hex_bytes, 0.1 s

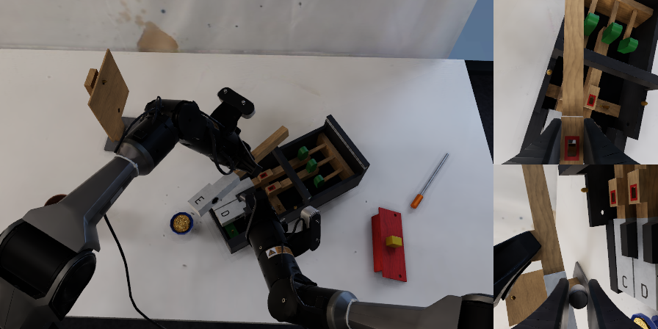R 11 708 284, -26 42 87, 8 90 -42, 13. L -6 689 373, 46 87 17, 68 -22 -70, 16. Camera 875, 0 89 46, 100 0 0

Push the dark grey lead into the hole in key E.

7A980F7E18147F582EFFF800800800800800800FFF
